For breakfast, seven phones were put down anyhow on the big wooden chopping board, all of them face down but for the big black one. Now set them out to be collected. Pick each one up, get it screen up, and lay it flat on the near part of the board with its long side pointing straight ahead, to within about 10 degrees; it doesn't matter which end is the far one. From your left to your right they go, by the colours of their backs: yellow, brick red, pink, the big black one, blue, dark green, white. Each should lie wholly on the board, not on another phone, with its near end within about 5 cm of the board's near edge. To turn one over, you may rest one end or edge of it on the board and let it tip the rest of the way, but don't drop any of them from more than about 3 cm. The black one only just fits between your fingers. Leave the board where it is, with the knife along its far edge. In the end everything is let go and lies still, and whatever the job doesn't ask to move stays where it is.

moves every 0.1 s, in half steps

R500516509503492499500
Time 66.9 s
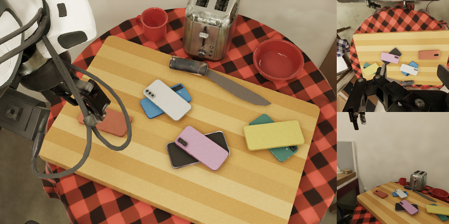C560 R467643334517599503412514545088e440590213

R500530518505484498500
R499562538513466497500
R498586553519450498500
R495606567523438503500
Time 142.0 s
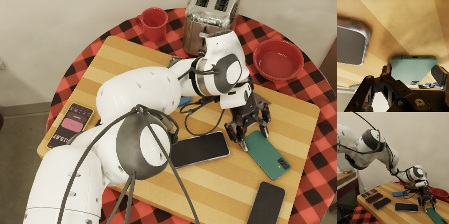C560 R564774380536578449582500557072e478668327

R503500499500498500460
R503500499500498500460
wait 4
R503488499
R503476499
R499442493
R494408486502496501490
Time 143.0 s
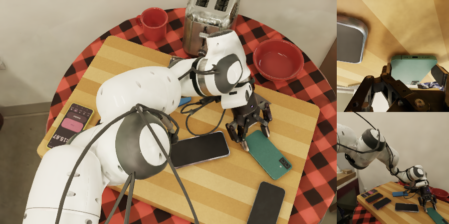C560 R566772380537578449581499558072e477666327

R486396479508486506490
R475396474515478514490
R464408461521466524490
R455418448525458531490
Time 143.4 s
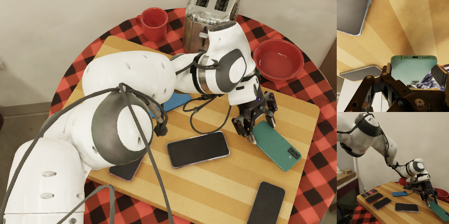C560 R568760380540583461573497569072e471650328

R445426436529450540490
R436434433532444548490e514286420
R427438433530438556490e550294400
R423438440530436560490
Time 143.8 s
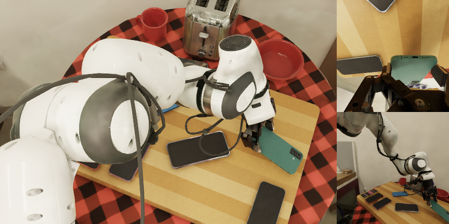C560 R565754372530593481551501586072e472627321

R430434448528434564490
R438430455528432564490
R445432458524432562490
R447436459520432562490
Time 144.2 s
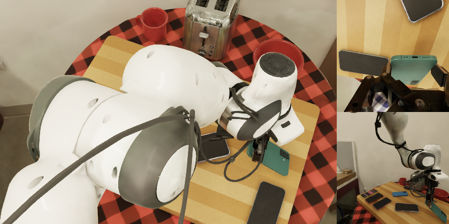C560 R559748365503600497519502598072e486611307

R444444455510430564490
R445450458505430565490
R449454463498430564490
R456458468495432563490
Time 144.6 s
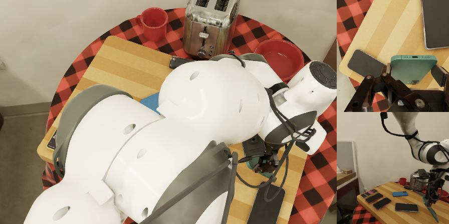C560 R552742356473596494483502599072e495608299

R464466470489432560490
R472476467481432558490
R479488462473432553490
R484492460467430551490
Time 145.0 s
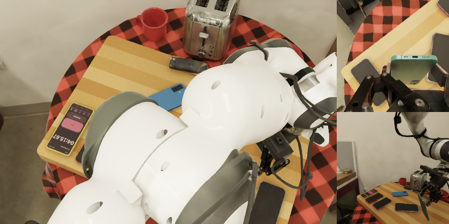C560 R546737349451583474451499587072e502616300

R488496458462430548490
R491496457458430546490
R492498455451432542490
R493498456449432539490
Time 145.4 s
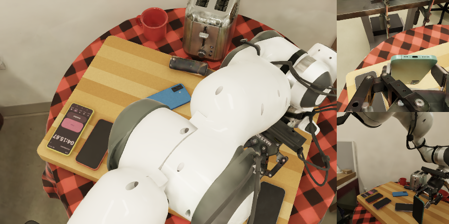C560 R542736341448562441424498565072e506632308

R493504456445436532490
R490508459446442526490
R492514467459460515490
R493518474474476507490
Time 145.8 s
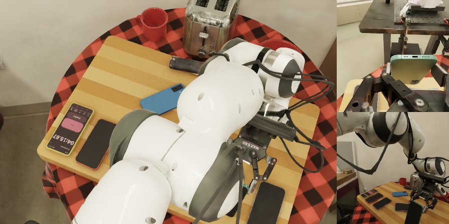C560 R538740334460540418410498543072e504649315

R501512480484488501490
R507502481489496499490
R511498488492498498490
R510502489495498497490
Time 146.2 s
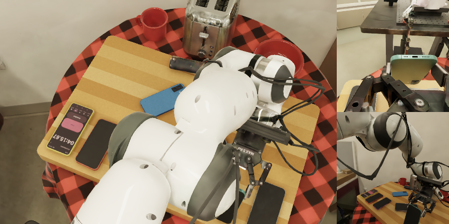C560 R537744332462537415409498540072e503653316

R511504492495498497490
R510504494495498497490
R511502497496498495490
R512498499496498495490
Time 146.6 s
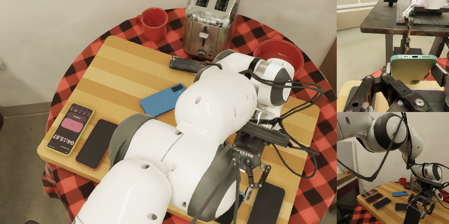C560 R537745331461536415409497541072e503654316

R512496499497498496490
R513494500
R512492499
R512494499
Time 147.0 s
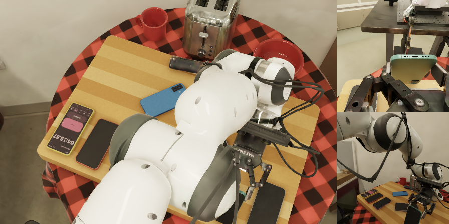C560 R538745332462536415408498540072e503654316

R507494499
R503496499
R499496497
R497496496
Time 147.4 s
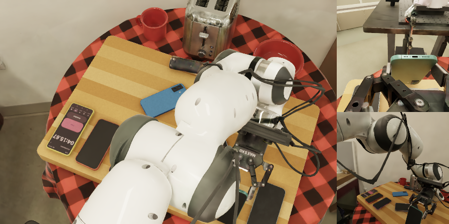C560 R539745332463536415408499540072e503655316

R496496498
R498496499
hold
hold
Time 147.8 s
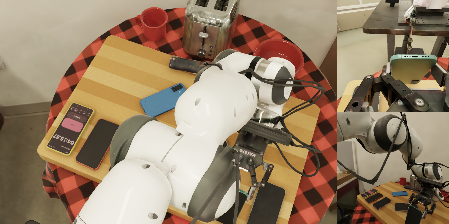C560 R539745331463535414408499540072e503655316

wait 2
R498506499
R499512497
R499518497
R499522497
R500520500501500498516
R501516503501500498516
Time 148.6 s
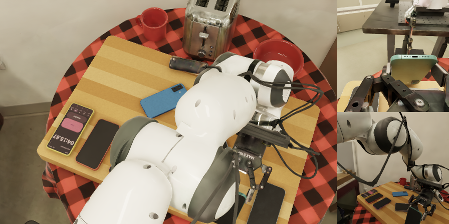C560 R538746331462534414408499540075e504656316

R503510504502500496516
R503508504502500496510
R501508503
R501508503
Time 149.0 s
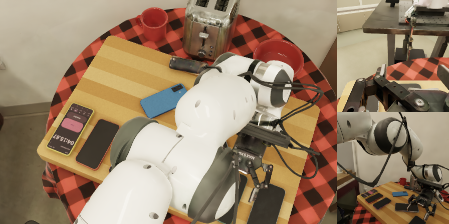C560 R539746331462535414408499540088e504657316

R501508503
R501508503
R501508503
R501508503
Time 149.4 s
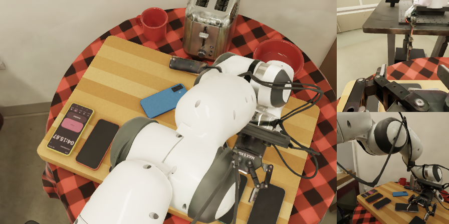C560 R539747331463535414408500540088e504657316

R499508502
R499506502
R497492501
R497480501
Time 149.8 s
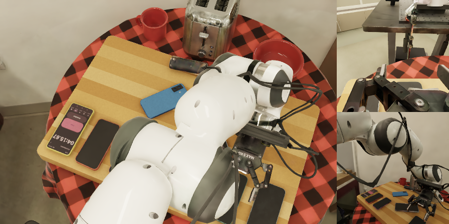C560 R539747331463536414408500540088e503657316

R498456504
R496432507
R484426530514520494500
R470428550530538486500
